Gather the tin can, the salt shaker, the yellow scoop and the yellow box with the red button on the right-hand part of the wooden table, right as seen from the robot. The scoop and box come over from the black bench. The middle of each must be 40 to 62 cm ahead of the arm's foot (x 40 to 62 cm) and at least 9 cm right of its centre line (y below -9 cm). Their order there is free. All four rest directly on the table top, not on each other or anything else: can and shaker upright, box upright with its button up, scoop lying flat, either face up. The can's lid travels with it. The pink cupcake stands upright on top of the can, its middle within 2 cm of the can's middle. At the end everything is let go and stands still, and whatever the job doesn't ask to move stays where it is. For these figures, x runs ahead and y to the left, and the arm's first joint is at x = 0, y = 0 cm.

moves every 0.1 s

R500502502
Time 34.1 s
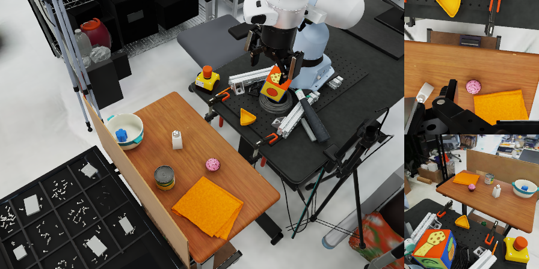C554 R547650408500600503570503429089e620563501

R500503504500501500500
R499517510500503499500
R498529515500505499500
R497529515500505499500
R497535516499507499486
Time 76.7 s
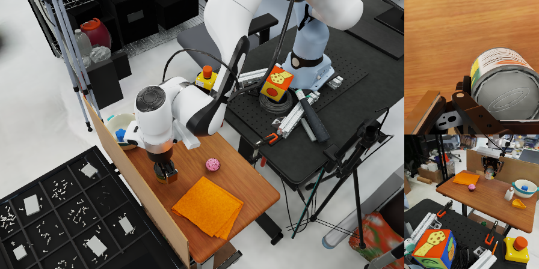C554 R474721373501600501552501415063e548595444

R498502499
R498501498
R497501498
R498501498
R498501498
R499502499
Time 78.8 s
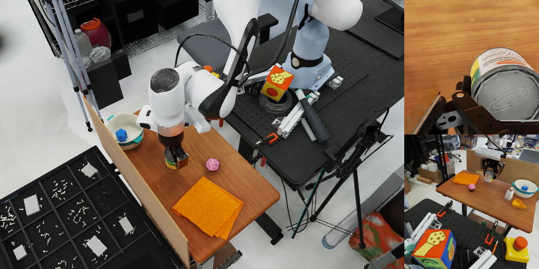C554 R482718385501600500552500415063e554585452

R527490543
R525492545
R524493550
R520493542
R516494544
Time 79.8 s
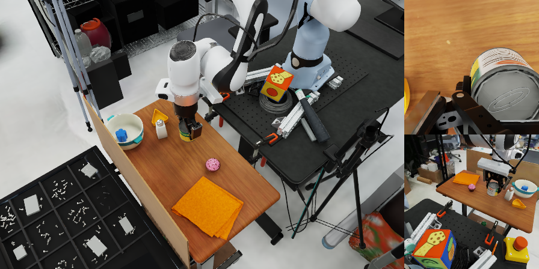C554 R491720414501600500552500415063e560574464

R503501548
R503500541
R500501540
R498502536
R497503534
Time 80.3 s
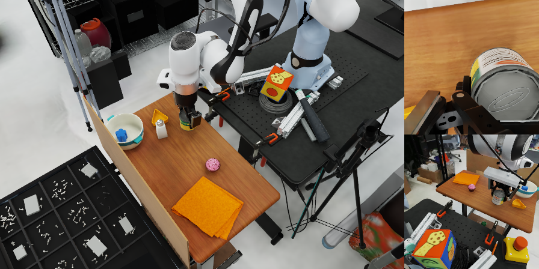C554 R490724429501600500552500415063e560573468

R497502530
R497505523
R498506517
R498508512
R497509509
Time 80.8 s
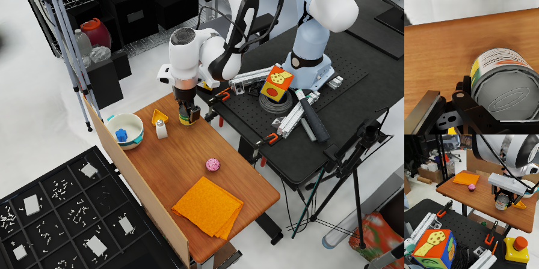C554 R489726436501600500552500415063e558574469

R497509508
R497507507
R497507506
R497507505
R497508504
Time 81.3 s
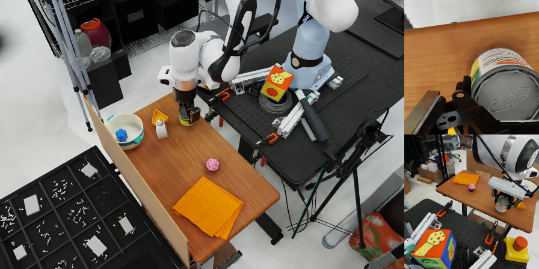C554 R489729437501600500552500415063e556575469

R497506503
R497504503
R496502503
R496500503
R496500502
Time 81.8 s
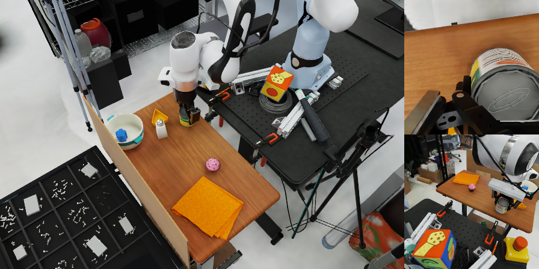C554 R489731438501600500552500415063e555576469

R497500501
R498500500
hold
hold
hold
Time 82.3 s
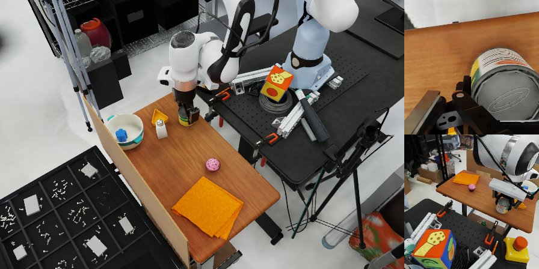C554 R489731438500600500552500415063e555576469

R500500499500500500521
R500500500500500500521
R500500500500500500521
R500500501500500500515
R500500501500500500505
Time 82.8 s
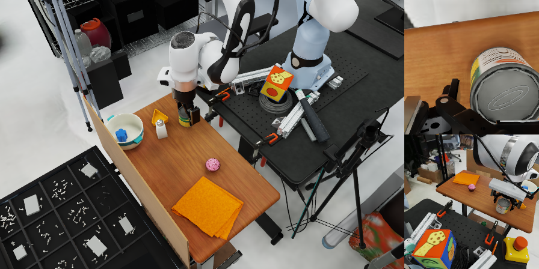C554 R488731438500600500552500415085e556576469

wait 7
R500493500
R500487500
R501473500
R502459501
R509452491
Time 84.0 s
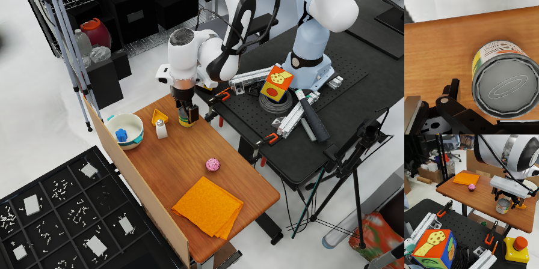C554 R487726437499600500552501415085e558574469

R515450480
R524460467
R530471458
R533481455
R528488467500503498500
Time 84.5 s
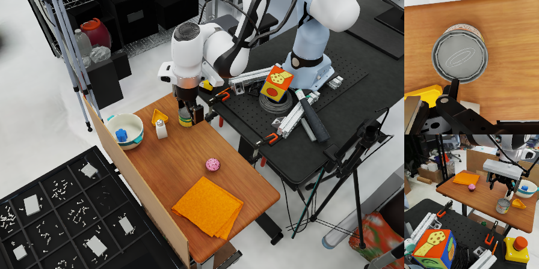C554 R492716425499600500555501416085e566570469

R527491469500503498500
R526493468500503499500
R527493463500503499500
R523493469501503499500
R522494467501503499495
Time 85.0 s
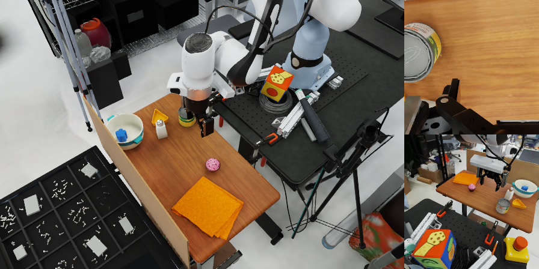C554 R500715412499600499555500416084e568570466

R521496465501503499495
R522498461501503499500
R518500468502503499500
R518504467502503499500
R516507468502502499500
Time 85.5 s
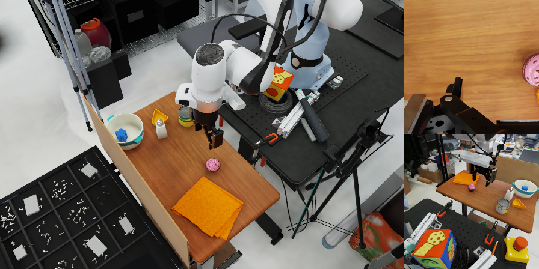C554 R506715400499600498554499416079e569570462

R516508468502502499500
R514507472502502499500
R512508477502503499500
R509508481502503499500
R508507484502503499500
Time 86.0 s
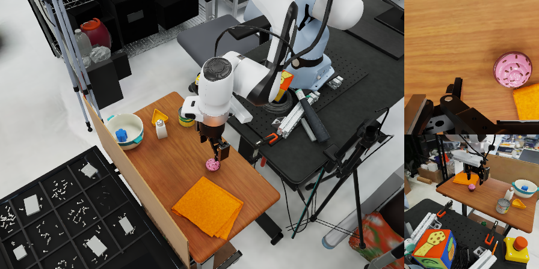C554 R510718391499600498554499416079e568573458

R507506486502502499500
R507505488502502499500
R506504490502502499500
R506505491502502499500
R506507493502502499500
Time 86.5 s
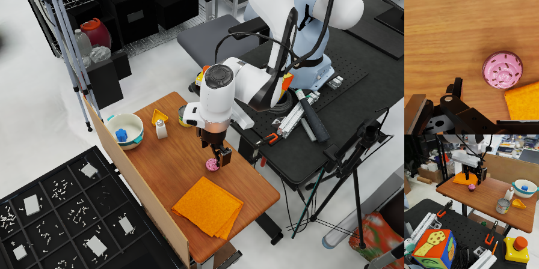C554 R512720387499600499554499416079e567574455

R505507494502503499500
R505505495501503499500
R504503496
R503501496
R503499496
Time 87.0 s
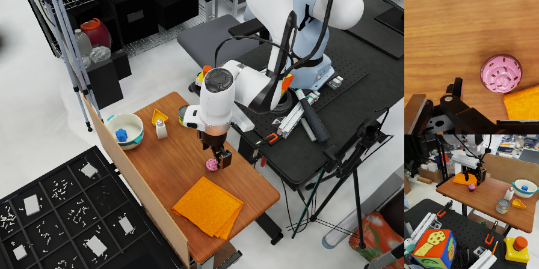C554 R512721387500600499554499416079e566575454

R503499496
R503499496
R503500497
R502500498
hold
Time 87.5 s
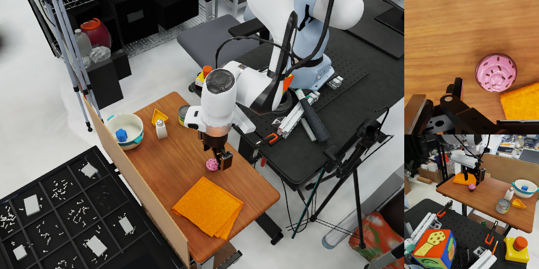C554 R513721385500600499552499415079e566575454

hold
hold
hold
R499504500
R497509499
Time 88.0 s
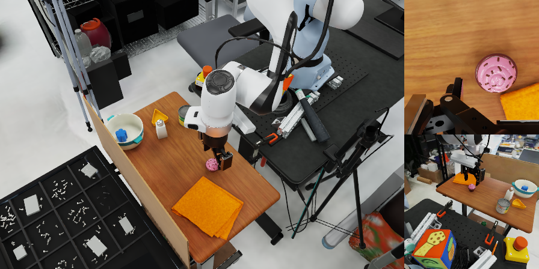C554 R513722386500600500552500415079e565576453

R497518499
R497525499
R497526499
R496525498
R495520498
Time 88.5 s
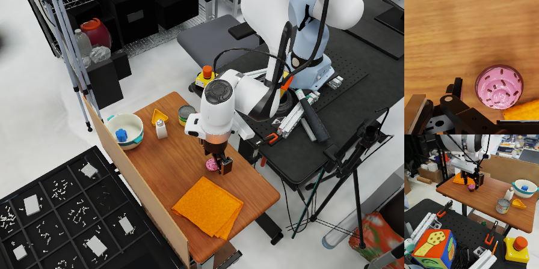C554 R514729386502600501552500415079e562579451

R495516499
R495509499
R495505499
R495501498499500502494
R495500498499500503494
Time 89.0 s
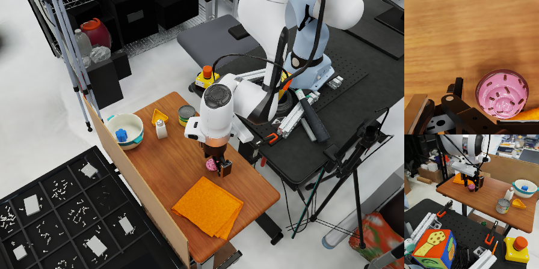C554 R514732386502600501552500415076e560581449

R495500499
R496500499
R498501500
hold
hold
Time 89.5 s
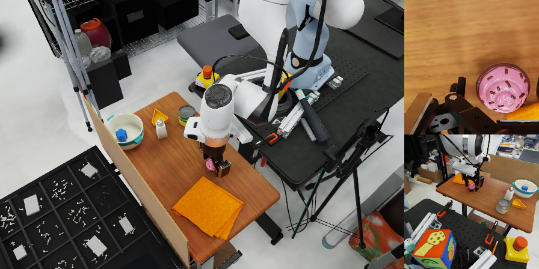C554 R512732385500600500552500415073e561581448

hold
R501500502
R501499502
R501499501500500500460
R501498501500500500460
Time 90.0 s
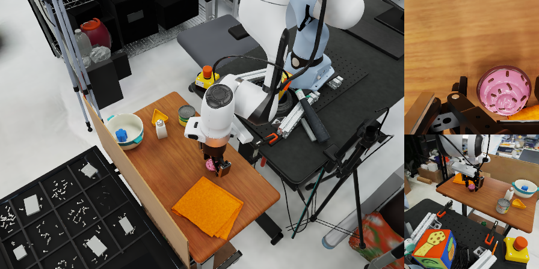C554 R512733385500600500552500415065e561582448

R500498500500500500460
R500498500500500500460
R500498500500500500460
R500498500500500500460
R500498500500500500460
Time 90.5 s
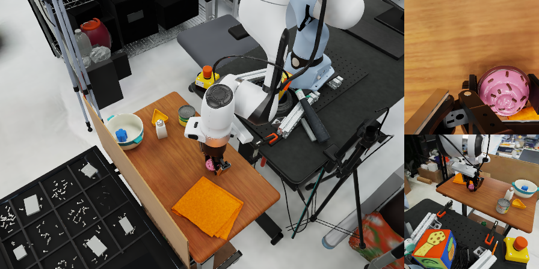C554 R512733385500600500552500415053e561581448

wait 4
R500494500
R501490501
R501480501
R502471502
R504471503
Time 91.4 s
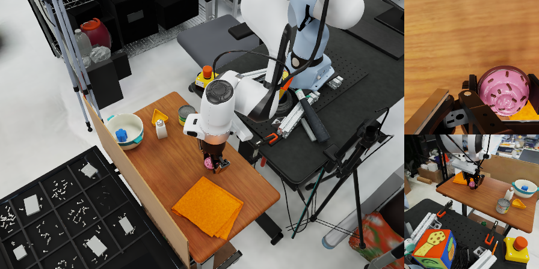C554 R511728385498600500552501415053e563579450

R506474503
R507484504
R508492504501500497490
R507498503500500496490
R507501502500500496490
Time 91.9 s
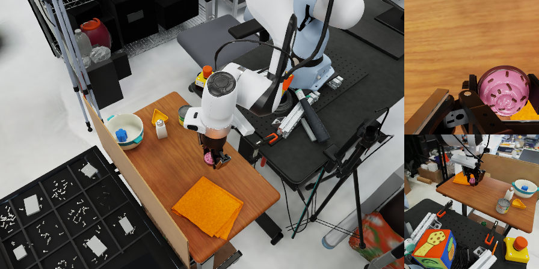C554 R511722385497600500552501415053e566576453

R506501502500500497490
R505501502500499497490
R504500501
R502500501
hold
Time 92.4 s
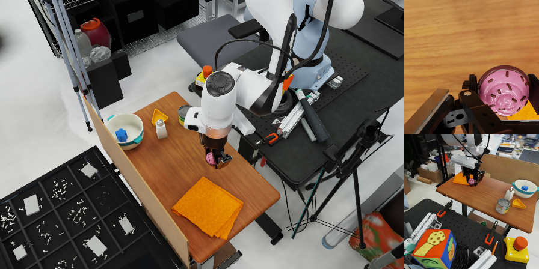C554 R513723386500600500552500415053e565576453

hold
hold
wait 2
R499493501500501500490
R498486502
R492475517500504500490
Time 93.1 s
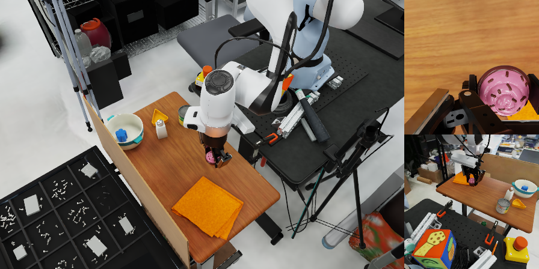C554 R512721386500600500552500415053e566575454

R486466531500506500490
R482469542500507500490
R482474548500506501490
R483481549500506501490
R489489538500505501490
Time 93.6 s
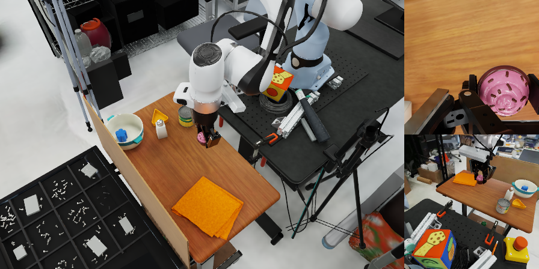C554 R505711400500600500545500411053e570570463

R489493537500505500490
R487495538500505500490
R483496543500505501490
R485496536500504501490
R484498537500504501490
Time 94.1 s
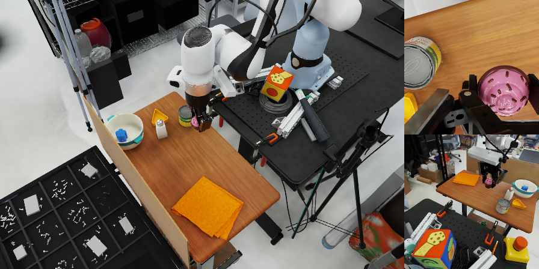C554 R500709414501600500540500408053e572567468

R484499537500505501490
R482500541500505501490
R484501534500504501490
R484504534499503501490
R484506532499502502490
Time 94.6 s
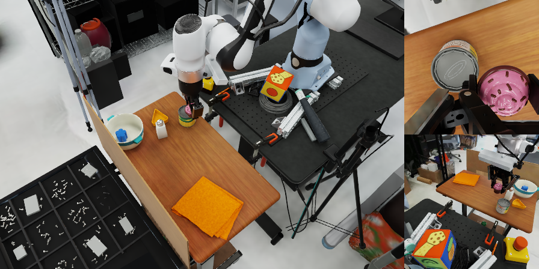C554 R494709427502600501535500406053e571567472

R484507531
R485507526499502502490
R487510519
R488513513
R489515509
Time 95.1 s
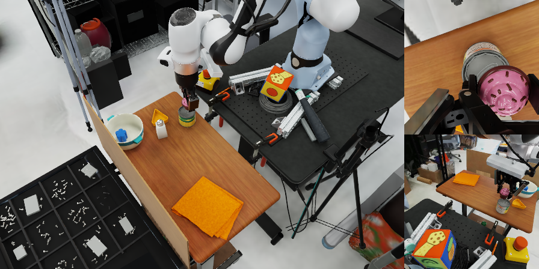C554 R492711436502600501534500406053e570567473

R490517507
R490517506
R490515504
R490515503
R490515501
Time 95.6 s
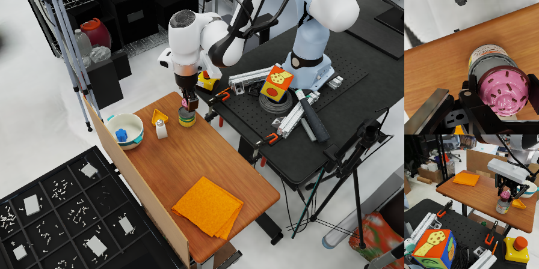C554 R491714438502600501534500406053e568568473

R491516501
R491514500
R491512500
R491509500
R490508500
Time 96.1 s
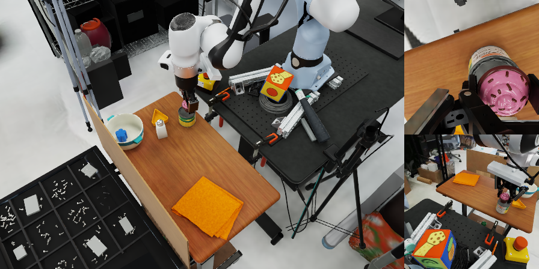C554 R491716438502600500534500406053e567569472

R490507500
R492507501
R494505500
R496503499
R497500498
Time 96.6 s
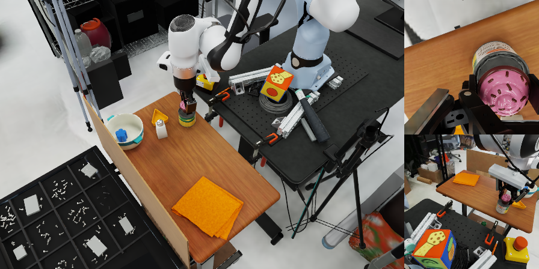C554 R489718439501600500533500406053e565569472

R499499497
R500498498
hold
hold
hold
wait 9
